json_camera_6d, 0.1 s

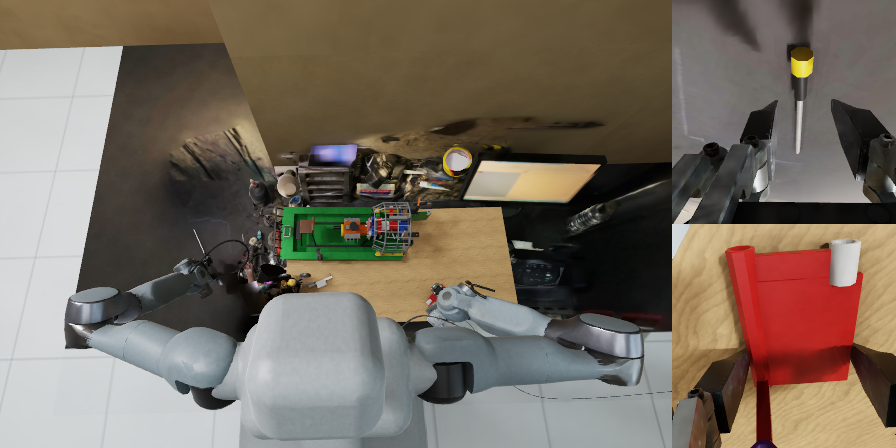R 383 253 1276, 19 10 98, -71 -67 21, 64. L -528 141 1436, -21 -12 97, -87 47 -13, 34. Camera 1460, -1 -29 -96
{"right": {"position": [0.383, 0.253, 1.276], "rotation": [-0.676, 0.735, 0.053, -0.713, -0.670, 0.209], "gripper": 0.064}, "left": {"position": [-0.528, 0.141, 1.436], "rotation": [0.436, 0.877, 0.203, -0.875, 0.466, -0.132], "gripper": 0.034}}

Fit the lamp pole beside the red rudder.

{"right": {"position": [0.383, 0.253, 1.276], "rotation": [-0.674, 0.737, 0.052, -0.714, -0.668, 0.208], "gripper": 0.024}, "left": {"position": [-0.530, 0.139, 1.451], "rotation": [0.436, 0.876, 0.204, -0.875, 0.466, -0.132], "gripper": 0.035}}
